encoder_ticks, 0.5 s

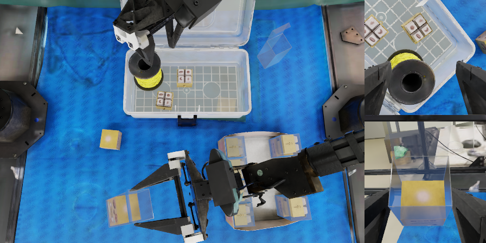R joints 23 19 25 15 -48 -3, -192 78 222, -21 98 5, 97 22 -12, 50. L joints 24 16 -12 -22 93 64, 104 53 218, -38 -6 -92, -72 64 25, 57. Camera -138 10 678, 20 0 -98, 1 -100 0
2315,2264,2329,2215,1507,2013,50,2326,2228,1909,1798,3101,2773,57

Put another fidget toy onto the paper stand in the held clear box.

2376,2311,2280,2343,1434,1845,40,2198,2384,1810,2062,3062,3049,55
